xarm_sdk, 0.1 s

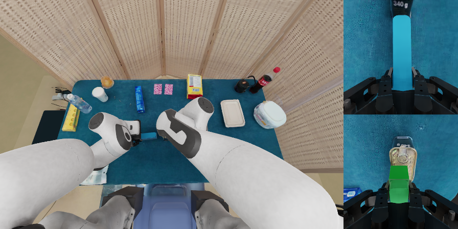R 415 -5 132, -4 41 -91, -99 -12 -1, 29. L 382 167 71, 4 -28 -96, -99 -14 0, 29. Camera 218 -21 853, 37 1 -93, 4 -100 1
right.set_servo_cartesian([415.0, -4.5, 131.9, -179.4, 24.0, -82.9])
right.set_gripper_position(289)
left.set_servo_cartesian([381.5, 167.1, 71.3, 179.9, -16.1, -82.1])
left.set_gripper_position(291)

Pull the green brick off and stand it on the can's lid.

right.set_servo_cartesian([407.5, -16.1, 134.1, -180.4, 23.9, -82.3])
right.set_gripper_position(0)
left.set_servo_cartesian([381.6, 166.4, 71.1, 179.8, -16.1, -82.2])
left.set_gripper_position(0)
